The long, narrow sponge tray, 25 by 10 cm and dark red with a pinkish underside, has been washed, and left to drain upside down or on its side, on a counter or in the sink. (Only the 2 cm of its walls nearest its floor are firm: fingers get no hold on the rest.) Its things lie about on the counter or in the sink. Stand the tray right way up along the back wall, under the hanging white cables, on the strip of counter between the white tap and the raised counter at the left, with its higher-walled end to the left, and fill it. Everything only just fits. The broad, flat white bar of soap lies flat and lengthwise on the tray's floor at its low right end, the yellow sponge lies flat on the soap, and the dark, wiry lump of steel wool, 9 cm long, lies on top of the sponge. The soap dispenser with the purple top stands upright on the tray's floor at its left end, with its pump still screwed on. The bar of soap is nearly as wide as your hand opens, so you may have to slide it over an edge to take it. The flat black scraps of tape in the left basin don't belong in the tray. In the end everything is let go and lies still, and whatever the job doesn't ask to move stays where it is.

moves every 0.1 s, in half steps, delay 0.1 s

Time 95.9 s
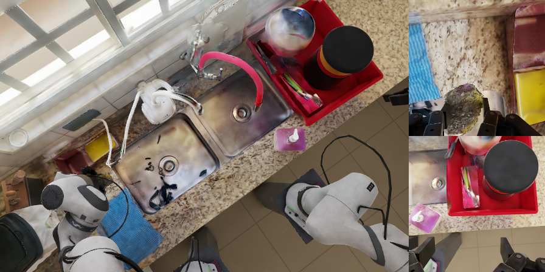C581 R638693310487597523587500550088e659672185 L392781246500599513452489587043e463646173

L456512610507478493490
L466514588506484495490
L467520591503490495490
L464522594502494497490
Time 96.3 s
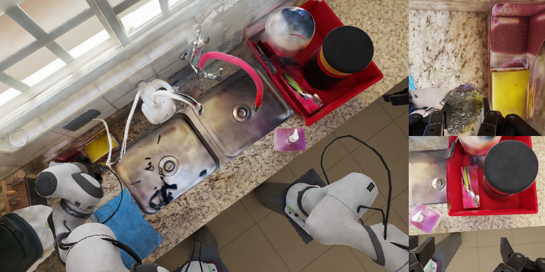C581 R638693310487597523587500550088e659672185 L388780257500599516444487582043e459650178

L461522607502496497490
L467520587
L468532585
L470540579
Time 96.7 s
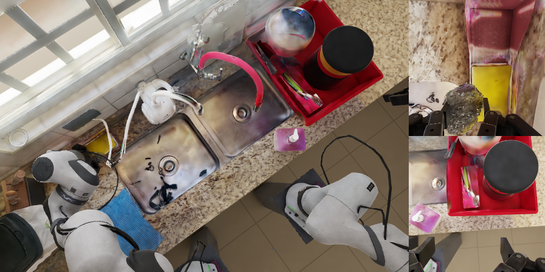C581 R638693310487597523587500550088e659672185 L385780268500599516442487581043e456655184

L470544576
L474542570
L480546554
L486546541
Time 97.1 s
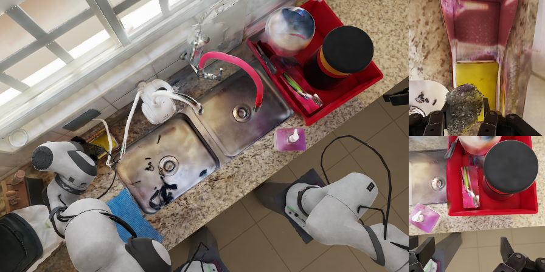C581 R638693310487597523587500550088e659672185 L382784276501599516442487581043e453661189

L490544532
L491540528
L492536526
L492534526
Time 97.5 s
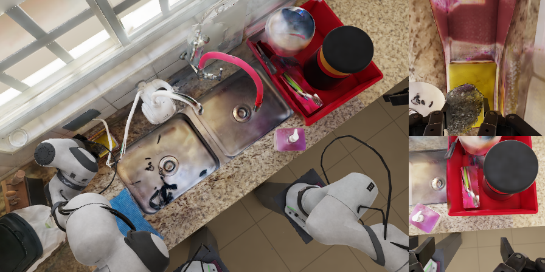C581 R638693310487597523587500550088e659672185 L382788278501599515442488581043e452664192

L492534526
L491532528
L491528528
L492524526
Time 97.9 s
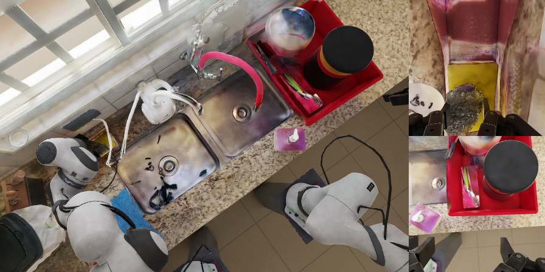C581 R638693310487597523587500550088e659672185 L382790278502599514443489581043e451665193

L490520525
L490518525
L490516525506498499522
L491516523506498499522
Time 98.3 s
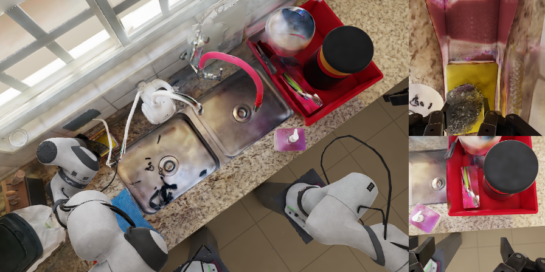C581 R638693310487597523587500550088e659672185 L382791279502599514442489581043e451666194

L491516520504498501522
L493514514503500499515
L495508507502500501506
hold
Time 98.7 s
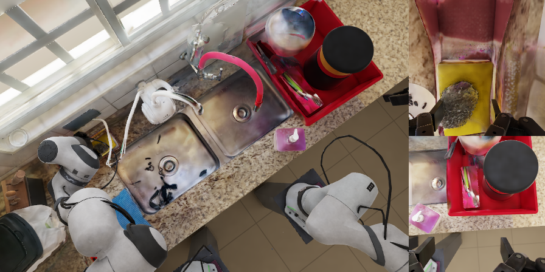C581 R638693310487597523587500550088e659672185 L381793281502599516441488580065e450668195

L500496500
L501494498
L502494497
L502496497
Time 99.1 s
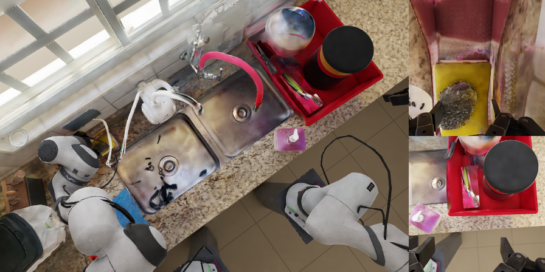C581 R638693310487597523587500550088e659672185 L380793282501599517441487580065e450669196

L502496497
L502496497
L502496497
L502496497
L502496497
L503496495
L503498495
L503498495
L503500495
L503500495
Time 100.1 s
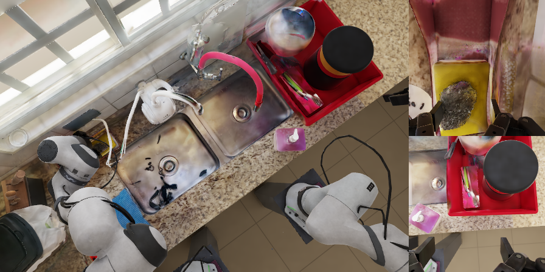C581 R638693310487597523587500550088e659672185 L380793282501599517442487580065e450669195

L503502495
L503500495
L503500495
hold
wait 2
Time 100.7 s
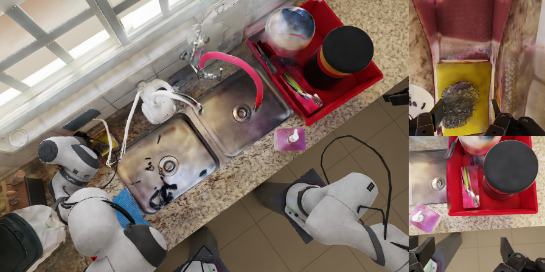C581 R638693310487597523587500550088e659672185 L381793281501599517442487580065e450668195

hold
hold
L502460482
L507420466
L519420438
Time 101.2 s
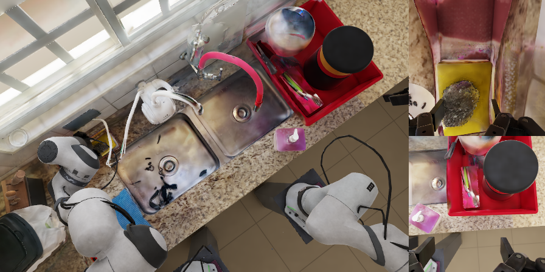C581 R638693310487597523587500550088e659672185 L381791281501599517442487580065e451667194

L528434413
L540460396
L534482414
L533492416
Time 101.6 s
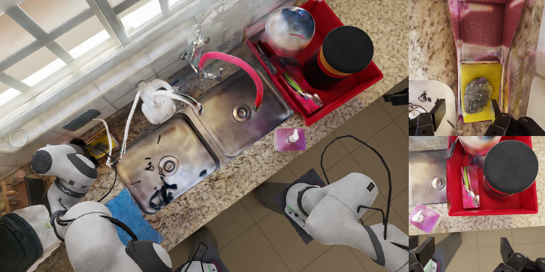C581 R638693310487597523587500550088e659672185 L384782271502599517442487580065e455658187

L532494418
L532492411
L524490429
L524486427
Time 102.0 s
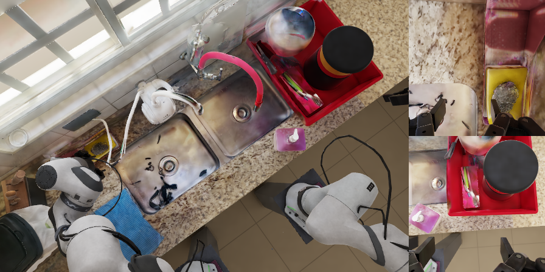C581 R638693310487597523587500550088e659672185 L389782259502599515442489581065e459652181

L526484423
L530484414
L523484431
L531476434503500502495
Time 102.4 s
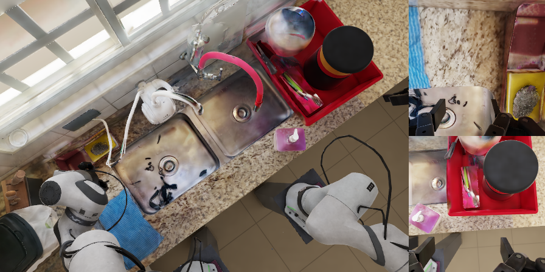C581 R638693310487597523587500550088e659672185 L394781248502599515442489581065e463647174

L537470436503500502495
L543464430
L533470445
L552450446
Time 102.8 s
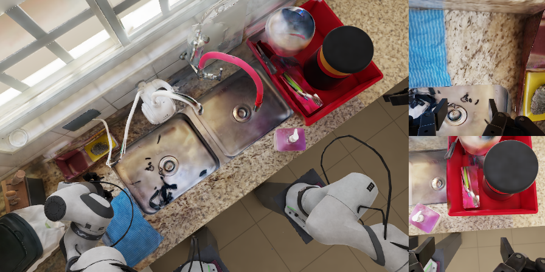C581 R638693310487597523587500550088e659672185 L400778239503599516442489581060e468642166

L571434449502502504500
L585434464503508507500
L597436482502514508500
L603444495502518508500
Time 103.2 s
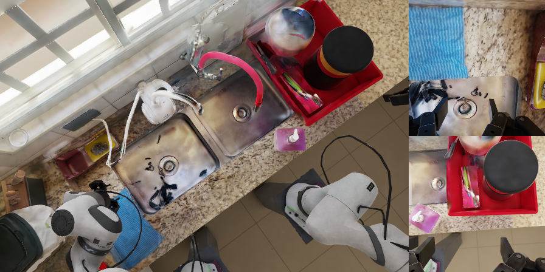C581 R638693310487597523587500550088e659672185 L409771233502598517445487582060e476638155

L578460500500514507500
L573468507500516507500
L573474511499520509500
L581474519499524509500
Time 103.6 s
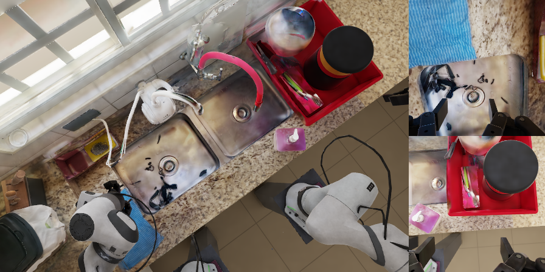C581 R638693310487597523587500550088e659672185 L423766233501598518454484587060e485636145

L564478517499520509500
L566478521500522510500
L567478522502524511500
L577478529502528511500
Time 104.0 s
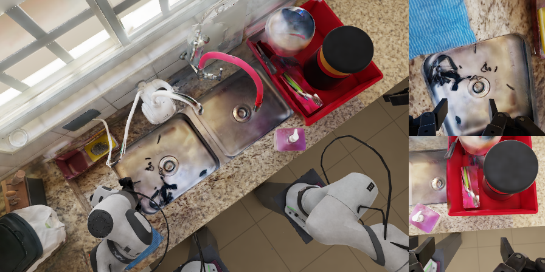C581 R638693310487597523587500550088e659672185 L434764235500598518465483592060e490636140

L584478533503532514500
L584480536503536514500
L580480535504536515500
L579482537505536513500
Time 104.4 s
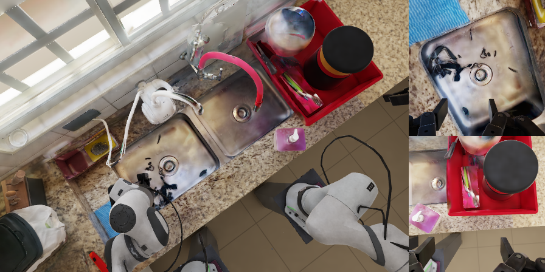C581 R638693310487597523587500550088e659672185 L448762239499598519481482596060e493636136

L579482540505536513500
L578482539505534513500
L579482540505534513500
L581482541506536516500
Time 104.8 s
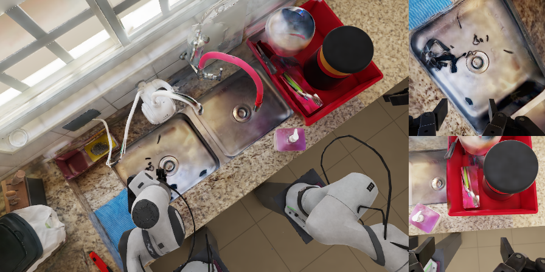C581 R638693310487597523587500550088e659672185 L461761243498598520500480598060e495637133

L578482542505536513500
L580482543505536513500
L583482545505536513500
L580482545505534513500
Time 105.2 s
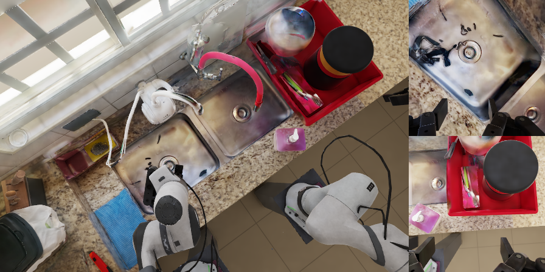C581 R638693310487597523587500550088e659672185 L474760246497597522518479596060e496637132

L584482548505536513500
L586480552505536513500
L586478554506536512500
L590480557505536511500
